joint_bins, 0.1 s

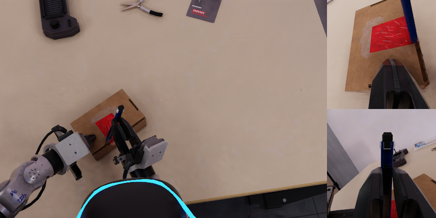R joints -13 -1 40 -2 26 -22 -16, 306 33 134, 91 33 25, 41 -77 -49, 13. L joints -34 72 -45 -14 -35 6 -13, 303 103 65, 57 -64 -52, -82 -43 -36, 0. Camera 30 -26 815, 40 -5 -92, -13 -99 0

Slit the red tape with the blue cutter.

127 125 126 127 132 129 130 0 128 128 128 128 128 128 128 0
